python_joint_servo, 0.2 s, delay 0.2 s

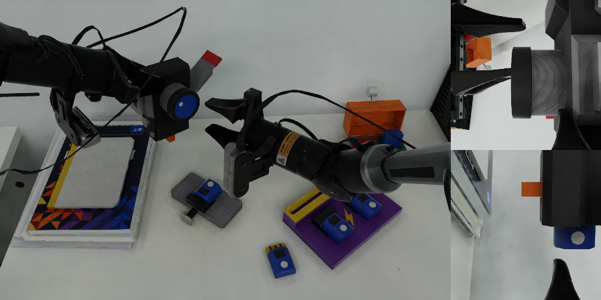R joints 30 127 -74 -33 -52 -59, 465 67 160, 58 81 -3, 16 -8 98, 43. L joints 0 103 -86 -58 52 -103, 467 159 237, 51 -65 -57, 76 64 -6, 38. Camera 6 29 581, 67 3 -74, 0 -100 -4
right.servo_j([0.516, 2.216, -1.296, -0.569, -0.913, -1.037])
right.gripper.move(0.043)
left.servo_j([0.008, 1.789, -1.496, -1.008, 0.913, -1.804])
left.gripper.move(0.038)

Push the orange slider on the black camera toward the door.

right.servo_j([0.518, 2.247, -1.353, -0.590, -0.913, -1.022])
right.gripper.move(0.044)
left.gripper.move(0.022)
